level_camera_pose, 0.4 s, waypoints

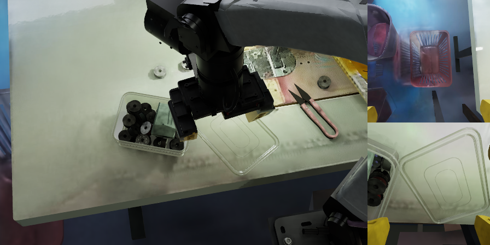R 54 655 304, 7 99 -11, 95 -4 30, 81. L -469 411 302, -7 90 43, 99 0 16, 94. Camera 717, 0 91 42, 100 0 0
R513664326507599489595496530081 L383603326493590543599500516094

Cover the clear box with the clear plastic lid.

R522664323508600505577491563094
